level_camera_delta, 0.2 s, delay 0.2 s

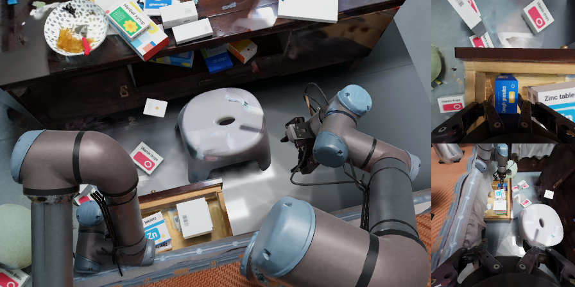R 208 1183 356, -35 92 -16, -24 7 97, 88. L -347 1527 169, 2 99 -10, 97 0 24, 59. Camera 1695, 0 95 32, 100 0 0

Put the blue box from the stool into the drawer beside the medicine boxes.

R500500500 L500427502500500500502
